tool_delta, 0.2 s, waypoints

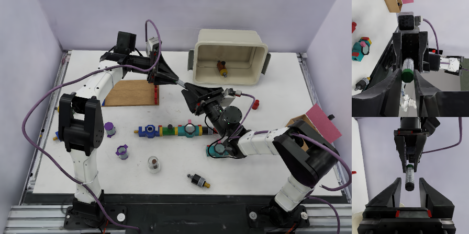R 47 708 546, -50 -14 85, 22 -97 -3, 34. L 3 698 582, 97 24 1, 24 -97 -2, 15. Camera 954, 1 85 52, 100 -1 0

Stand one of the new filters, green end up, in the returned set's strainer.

R501501490500501500501 L495500492505503504485
